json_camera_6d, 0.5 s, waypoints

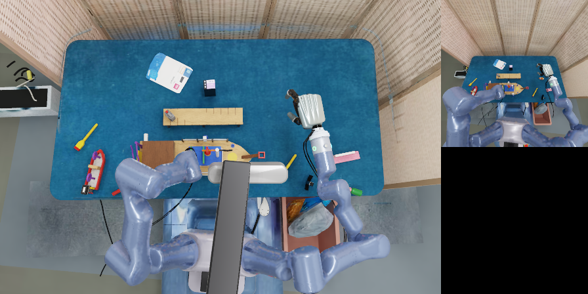R 229 -132 1130, -63 -10 77, -18 -95 -27, 45, tips -35 78 133, -33 143 133, -28 83 92, -42 84 79, -72 98 93. L -243 118 1229, 30 -18 94, -92 21 33, 31, tips 17 80 124, 15 134 127, 15 85 84, 29 85 71, 58 99 87. Camera 1422, 0 -17 -99
{"right": {"position": [0.229, -0.132, 1.130], "rotation": [-0.752, 0.309, -0.582, -0.179, -0.946, -0.272], "gripper": 0.045, "thumb": [-0.035, 0.078, 0.133], "index": [-0.033, 0.143, 0.133], "middle": [-0.028, 0.083, 0.092], "ring": [-0.042, 0.084, 0.079], "little": [-0.072, 0.098, 0.093]}, "left": {"position": [-0.243, 0.118, 1.229], "rotation": [0.251, 0.963, 0.102, -0.922, 0.205, 0.328], "gripper": 0.031, "thumb": [0.017, 0.080, 0.124], "index": [0.015, 0.134, 0.127], "middle": [0.015, 0.085, 0.084], "ring": [0.029, 0.085, 0.071], "little": [0.058, 0.099, 0.087]}}

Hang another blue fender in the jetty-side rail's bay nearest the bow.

{"right": {"position": [0.228, -0.132, 1.130], "rotation": [-0.752, 0.310, -0.582, -0.179, -0.946, -0.272], "gripper": 0.050, "thumb": [-0.035, 0.078, 0.133], "index": [-0.033, 0.143, 0.133], "middle": [-0.028, 0.083, 0.092], "ring": [-0.042, 0.084, 0.079], "little": [-0.072, 0.097, 0.093]}, "left": {"position": [-0.122, 0.107, 1.275], "rotation": [0.048, 0.952, 0.303, -0.990, 0.004, 0.144], "gripper": 0.031, "thumb": [0.017, 0.081, 0.124], "index": [0.015, 0.134, 0.127], "middle": [0.015, 0.085, 0.084], "ring": [0.029, 0.085, 0.071], "little": [0.058, 0.099, 0.087]}}
